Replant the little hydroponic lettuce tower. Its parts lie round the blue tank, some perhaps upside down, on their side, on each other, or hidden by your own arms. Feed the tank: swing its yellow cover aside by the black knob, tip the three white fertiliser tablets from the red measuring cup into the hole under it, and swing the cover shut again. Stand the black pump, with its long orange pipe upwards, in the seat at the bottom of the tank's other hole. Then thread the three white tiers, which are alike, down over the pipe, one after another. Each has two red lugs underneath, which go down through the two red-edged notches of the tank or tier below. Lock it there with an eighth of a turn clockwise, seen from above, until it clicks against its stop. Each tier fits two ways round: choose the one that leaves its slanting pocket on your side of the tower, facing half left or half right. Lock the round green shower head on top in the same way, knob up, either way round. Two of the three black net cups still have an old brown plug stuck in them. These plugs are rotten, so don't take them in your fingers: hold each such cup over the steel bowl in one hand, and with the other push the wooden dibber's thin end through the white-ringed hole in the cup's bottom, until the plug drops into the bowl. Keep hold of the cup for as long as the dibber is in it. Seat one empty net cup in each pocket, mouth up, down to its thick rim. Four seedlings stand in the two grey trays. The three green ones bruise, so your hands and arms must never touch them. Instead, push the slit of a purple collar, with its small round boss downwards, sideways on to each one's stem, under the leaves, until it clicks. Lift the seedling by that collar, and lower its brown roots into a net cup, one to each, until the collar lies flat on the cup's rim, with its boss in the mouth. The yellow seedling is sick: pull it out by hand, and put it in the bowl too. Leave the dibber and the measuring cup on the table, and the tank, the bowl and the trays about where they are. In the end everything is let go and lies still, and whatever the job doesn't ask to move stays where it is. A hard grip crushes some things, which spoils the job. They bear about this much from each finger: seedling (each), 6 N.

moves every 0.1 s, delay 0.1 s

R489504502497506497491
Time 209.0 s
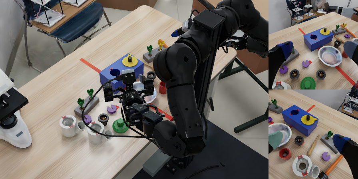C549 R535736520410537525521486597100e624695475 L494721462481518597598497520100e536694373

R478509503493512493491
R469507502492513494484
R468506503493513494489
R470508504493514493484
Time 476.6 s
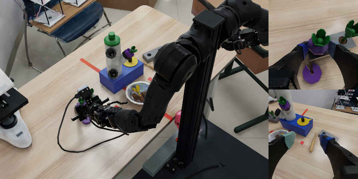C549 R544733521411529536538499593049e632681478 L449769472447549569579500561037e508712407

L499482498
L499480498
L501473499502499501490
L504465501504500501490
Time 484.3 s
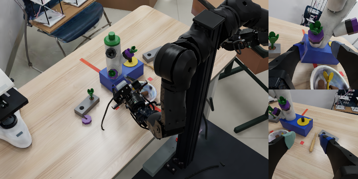C549 R544733521411529536538499593049e632681478 L487748486449494586579458544049e528716404

hold
L492506487493496500500
L484512476486492499500
L485510478488493498500
L486508479489494498507
L483511474486492498507
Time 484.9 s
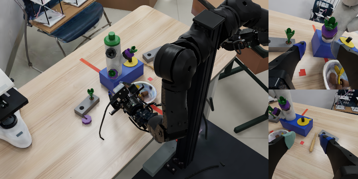C549 R544733521411529536538499593049e632681478 L482751479442507581575465556051e529714399

L487509479489494498500
L488508480489494498500
L484511475486493498500
L487508480490494498500
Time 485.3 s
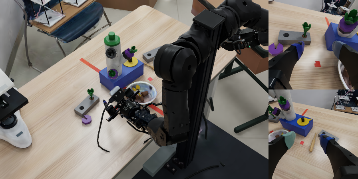C549 R544733521411529536538499593049e632681478 L477756471436523573569475568056e530712395

L488508480490494498500
L485511475486493498500
L488508480489494499500
L488507482490495499500
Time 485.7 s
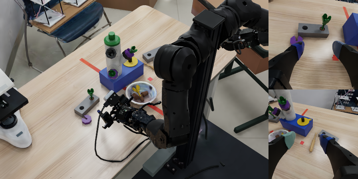C549 R544733521411529536538499593049e632681478 L471760462430536562562486577056e529711392

L489510481489495498500
L487509479489494499500
L488509490493496499500
L490510499497498499500
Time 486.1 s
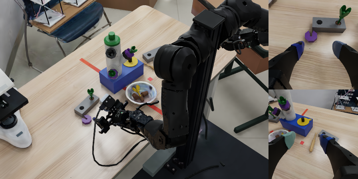C549 R544733521411529536538499593049e632681478 L467763455427545551556496583056e528710391

L490510503498499499500
L493510502
L494508503
L495508502499500499500
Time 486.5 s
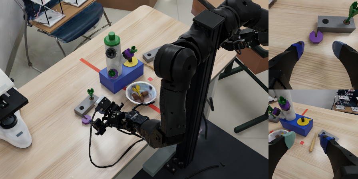C549 R544733521411529536538499593049e632681478 L463766455426547548554499584056e526711393

L495506503
L496506503499500500500
L497506503
L498504503
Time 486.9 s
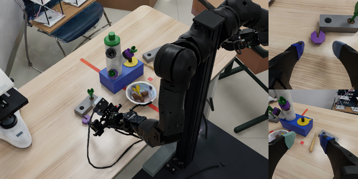C549 R544733521411529536538499593049e632681478 L461769455426548547554500584056e525712395

L499502503
L501501503
L501501502
L501501502
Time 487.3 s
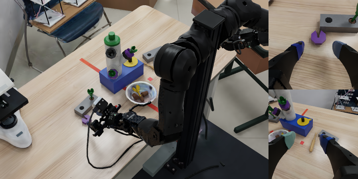C549 R544733521411529536538499593049e632681478 L461769455426548547554501584056e524712396

L501501502
hold
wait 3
L495506504
L490511507
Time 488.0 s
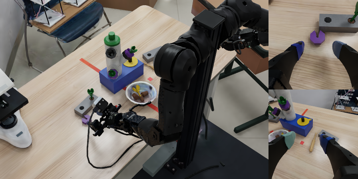C549 R544733521411529536538499593049e632681478 L461770456426548547554500584056e524713397

L489512507
L491510505
L493509504
L494507503
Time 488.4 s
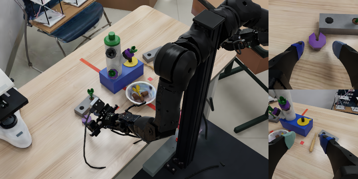C549 R544733521411529536538499593049e632681478 L457774458426548547554500584056e521714402

L495506502
L496504502
L496504502
L496505503
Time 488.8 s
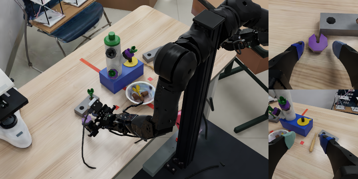C549 R544733521411529536538499593049e632681478 L455776459426548547554500584056e519715405

L496505502
L498502501500500500460
L499500500500500500460
L500500500500500500460
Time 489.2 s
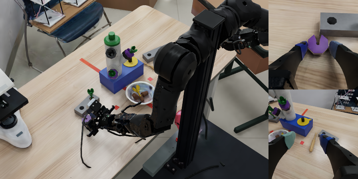C549 R544733521411529536538499593049e632681478 L454777460426548547554500584040e518715407

L500500500500500500463
L500500500500500500463
L500500500500500500463
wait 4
L499490498
L499481496499499500490
